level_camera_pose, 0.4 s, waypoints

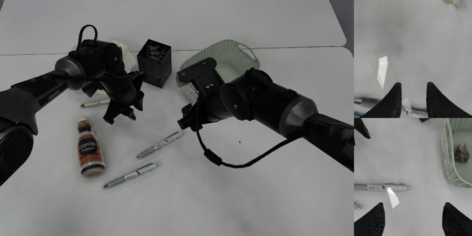R 48 540 337, -27 88 40, 84 0 55, 53. L -109 624 389, 18 98 4, 53 -13 84, 22. Camera 695, 0 86 51, 100 0 0
R512635334473588540584500555053 L473656347518598504553487584022

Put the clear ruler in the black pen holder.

R512635334473588540584500555054 L471658340517598495531499595021
